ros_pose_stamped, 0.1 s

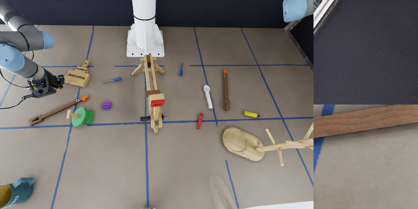R 384 -483 58, -25 -9 -96, 34 -94 0, 20. L 592 813 516, 29 94 -19, -84 16 -52, 43. Camera 807 5 703, -41 7 -91, 6 100 5
right_pose: {position: {x: 0.3836, y: -0.4827, z: 0.0580}, orientation: {x: 0.977, y: 0.168, z: -0.132, w: 0.024}}
right_gripper: {position: 0.0202}
left_pose: {position: {x: 0.5916, y: 0.8127, z: 0.5156}, orientation: {x: -0.611, y: 0.473, z: 0.221, w: 0.595}}
left_gripper: {position: 0.0427}

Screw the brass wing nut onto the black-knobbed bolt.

right_pose: {position: {x: 0.3835, y: -0.4827, z: 0.0580}, orientation: {x: 0.976, y: 0.169, z: -0.133, w: 0.024}}
right_gripper: {position: 0.0001}
left_pose: {position: {x: 0.5808, y: 0.8239, z: 0.5151}, orientation: {x: -0.656, y: 0.443, z: 0.193, w: 0.579}}
left_gripper: {position: 0.0423}
